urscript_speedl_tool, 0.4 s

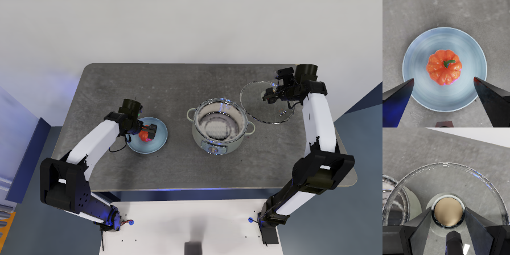R 344 643 542, -19 78 60, 95 0 30, 46. L -203 768 435, 8 91 39, 97 1 -23, 88. Camera 876, 2 86 51, 100 -2 0

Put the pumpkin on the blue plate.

speedl(in_tool([-0.003, -0.115, -0.001, 0.07, -0.01, -0.07]), a=5) # right
rq_move(255) # right
speedl(in_tool([0.001, 0.001, -0.005, 0.00, 0.00, 0.00]), a=5) # left
rq_move(0) # left
